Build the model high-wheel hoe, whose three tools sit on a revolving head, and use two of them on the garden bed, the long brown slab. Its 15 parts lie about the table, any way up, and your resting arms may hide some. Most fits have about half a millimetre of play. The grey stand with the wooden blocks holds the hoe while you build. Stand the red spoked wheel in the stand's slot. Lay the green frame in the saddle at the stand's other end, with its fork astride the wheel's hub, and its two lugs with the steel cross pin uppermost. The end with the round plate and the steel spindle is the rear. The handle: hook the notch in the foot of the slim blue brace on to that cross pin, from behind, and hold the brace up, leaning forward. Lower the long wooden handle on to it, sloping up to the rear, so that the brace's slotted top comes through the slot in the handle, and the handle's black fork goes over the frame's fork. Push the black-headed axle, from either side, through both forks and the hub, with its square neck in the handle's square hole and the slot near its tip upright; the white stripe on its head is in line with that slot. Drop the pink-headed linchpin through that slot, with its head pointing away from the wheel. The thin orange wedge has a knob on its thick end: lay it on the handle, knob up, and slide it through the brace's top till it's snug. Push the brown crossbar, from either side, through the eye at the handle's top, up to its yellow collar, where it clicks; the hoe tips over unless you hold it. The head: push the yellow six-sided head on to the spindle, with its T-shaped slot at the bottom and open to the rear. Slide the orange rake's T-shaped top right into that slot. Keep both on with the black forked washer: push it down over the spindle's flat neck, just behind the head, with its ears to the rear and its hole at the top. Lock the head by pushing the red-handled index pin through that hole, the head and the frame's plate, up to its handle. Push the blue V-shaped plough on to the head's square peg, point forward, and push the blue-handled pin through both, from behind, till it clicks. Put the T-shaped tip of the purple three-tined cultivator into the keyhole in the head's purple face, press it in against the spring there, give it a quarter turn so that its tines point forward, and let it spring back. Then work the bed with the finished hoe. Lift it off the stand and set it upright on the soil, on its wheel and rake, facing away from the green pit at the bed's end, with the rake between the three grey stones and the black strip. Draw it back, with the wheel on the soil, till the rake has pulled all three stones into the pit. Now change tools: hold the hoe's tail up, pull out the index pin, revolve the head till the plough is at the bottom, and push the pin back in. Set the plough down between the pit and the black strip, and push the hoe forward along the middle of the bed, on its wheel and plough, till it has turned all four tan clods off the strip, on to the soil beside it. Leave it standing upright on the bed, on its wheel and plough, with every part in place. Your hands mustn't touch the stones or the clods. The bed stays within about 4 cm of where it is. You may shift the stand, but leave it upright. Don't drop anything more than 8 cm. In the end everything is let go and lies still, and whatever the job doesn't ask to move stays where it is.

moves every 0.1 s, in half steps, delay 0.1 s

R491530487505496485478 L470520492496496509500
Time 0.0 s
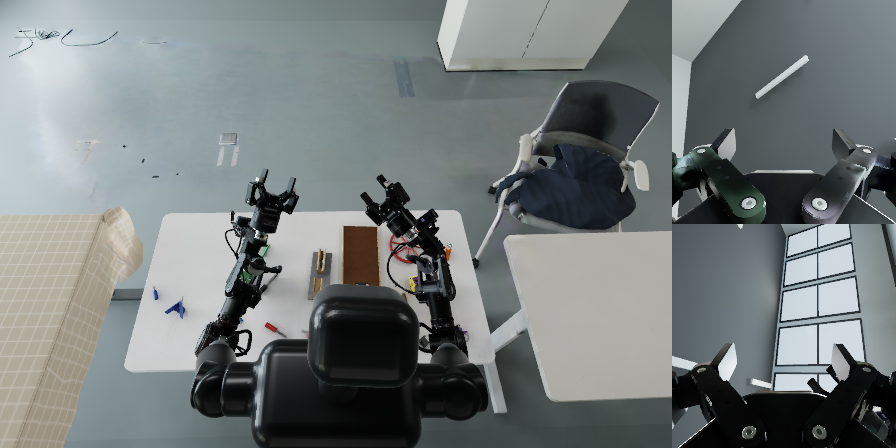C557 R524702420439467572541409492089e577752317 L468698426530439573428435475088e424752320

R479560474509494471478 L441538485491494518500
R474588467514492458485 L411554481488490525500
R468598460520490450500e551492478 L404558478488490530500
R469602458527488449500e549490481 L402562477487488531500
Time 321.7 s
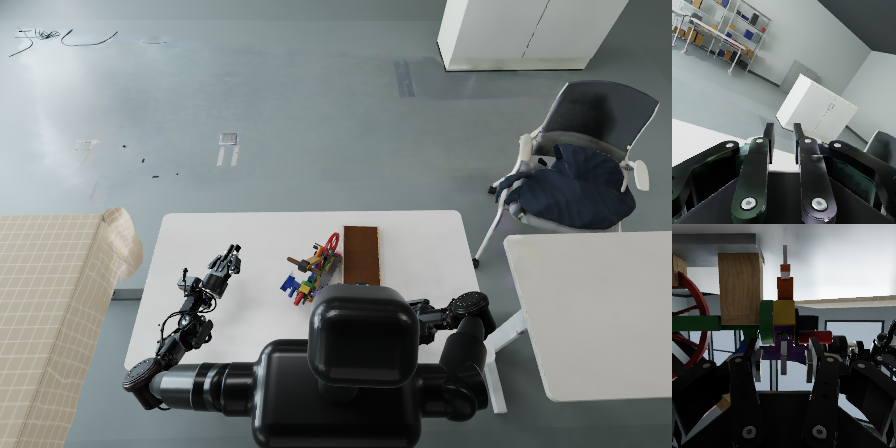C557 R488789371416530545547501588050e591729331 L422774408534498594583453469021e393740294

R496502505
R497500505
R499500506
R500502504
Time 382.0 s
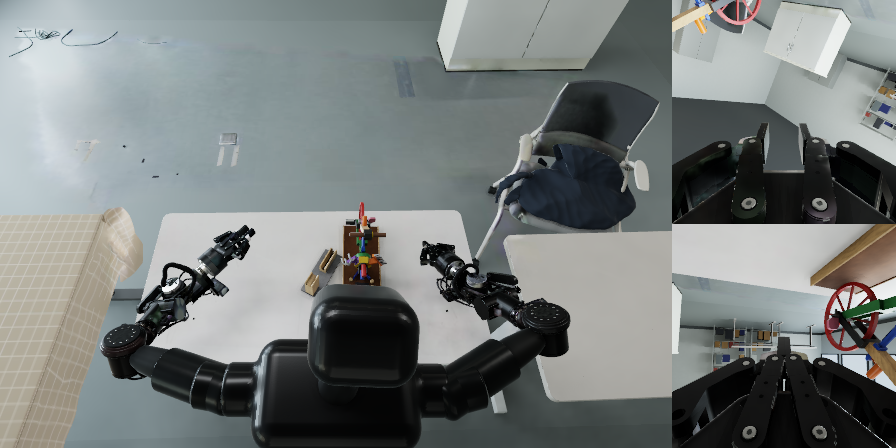C557 R579775411470551581594500534000e617702312 L436748409562502578427538557031e385718306

R499504497 L378494494477472460500
R499504497 L379494493475472459500
L379494493476474457500
L395494492481478466500e497506465
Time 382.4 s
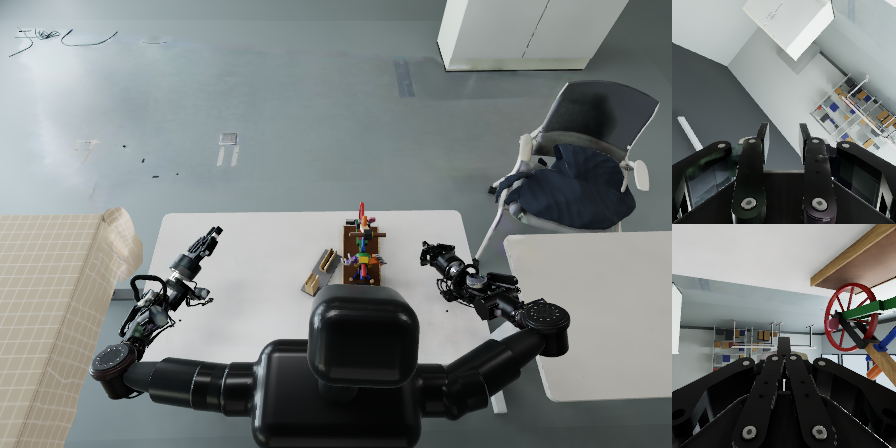C557 R579775411471551581594500534000e617702312 L411746409547499588436569534031e383719297

L408494493485478471500
L434498495486484478500
L451498496489490486500
L472498498496494494500e503514488
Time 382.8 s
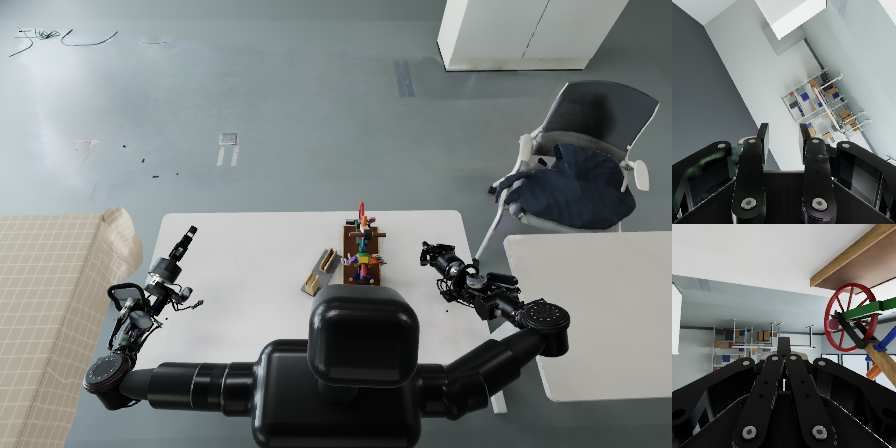C557 R579775411470551581594500534000e617702312 L395745408535501594449584518031e383719292

L487500500e504518491
L496502500
hold
hold
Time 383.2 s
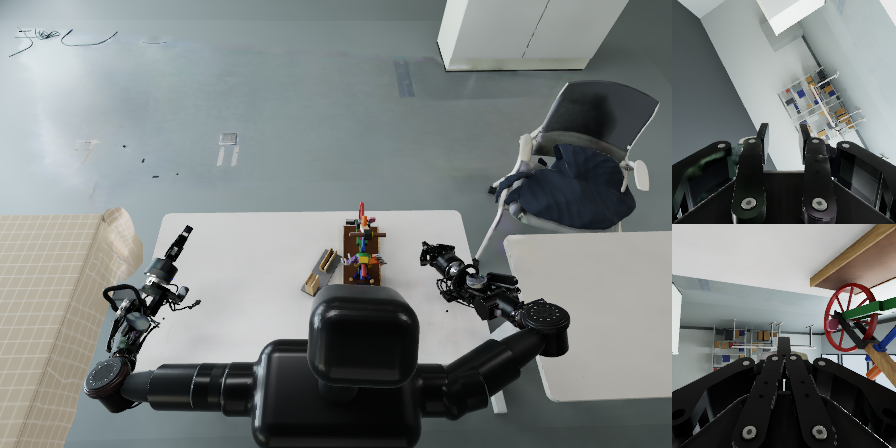C557 R579775411470551581594500534000e617702312 L392744408533501594449585517031e383721290

hold
R500500500500500500540
R500500500500500500540
R500500500500500500540
R500500500500500500521
R500500500500500500508
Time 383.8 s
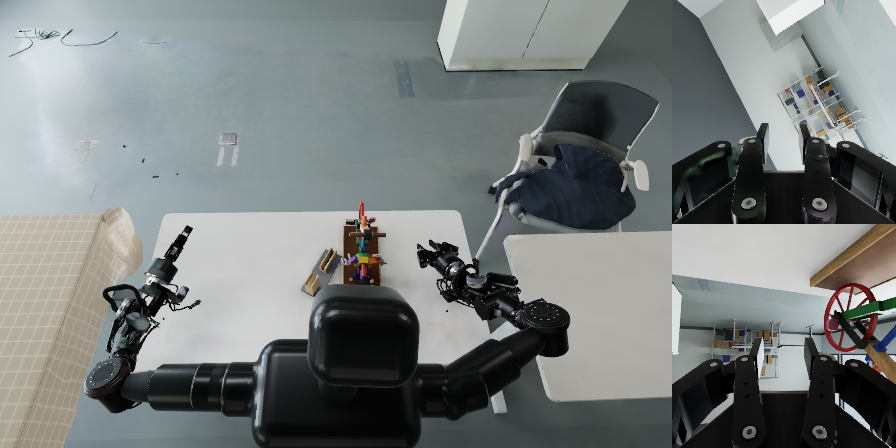C557 R579775411470551581594500534045e617702312 L392744408533501594449585517031e383721290

hold
hold
hold
hold
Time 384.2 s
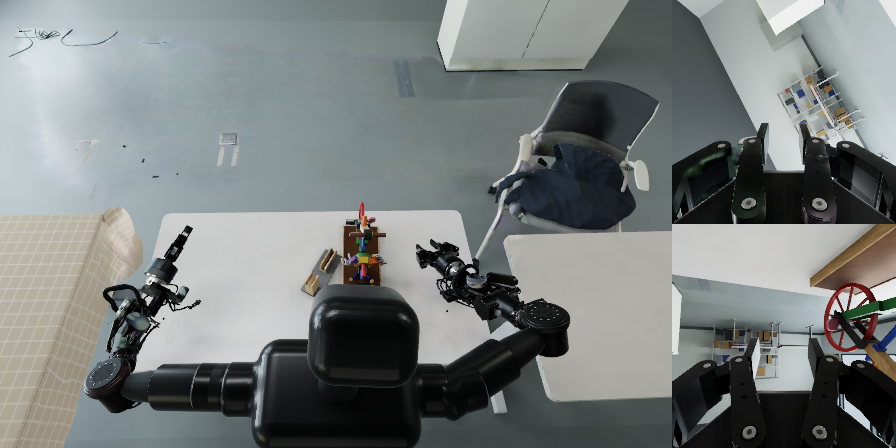C557 R579775411470551581594500534049e617702312 L392744408533501594449585517031e383721290

hold
hold
hold
hold
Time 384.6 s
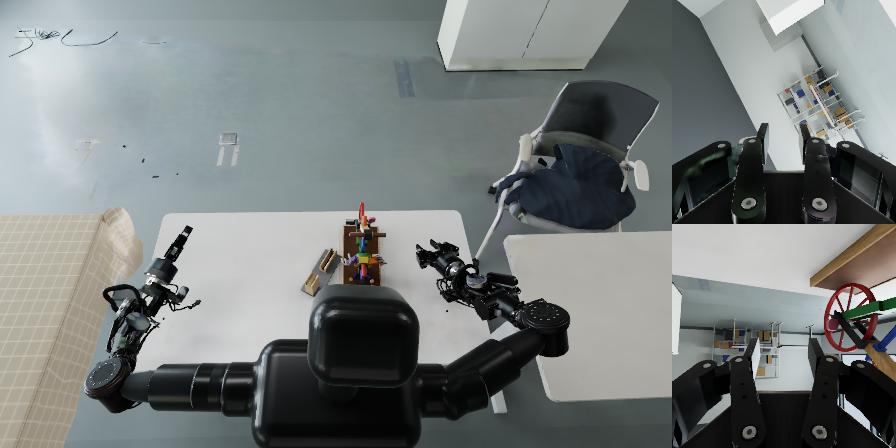C557 R579775411470551581594500534049e617702312 L392745408533501594449585517031e383721290

hold
hold
hold
hold
